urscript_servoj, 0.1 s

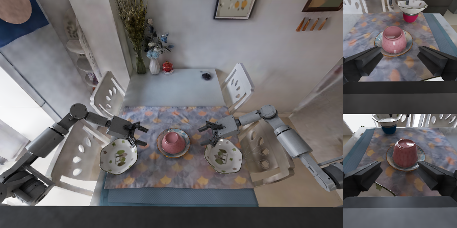R joints 119 -70 -94 -65 79 81 -80, 540 -152 139, -1 79 -62, 100 2 0, 73. L joints 64 81 -76 -81 -66 72 61, 536 143 143, 0 -79 -61, -100 0 0, 72. Torso joints 26. Base. Camera 106 -3 847, 65 1 -76, 1 -100 -1
servoj([2.0758, -1.2269, -1.6409, -1.1379, 1.3714, 1.4185, -1.4034]) # right
rq_move(4) # right
servoj([1.1137, 1.4184, -1.3249, -1.4141, -1.1525, 1.2528, 1.0605]) # left
rq_move(6) # left
set_torso([0.026])
set_base([0.000, 0.000, 0.0000])

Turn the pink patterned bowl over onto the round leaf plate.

halt
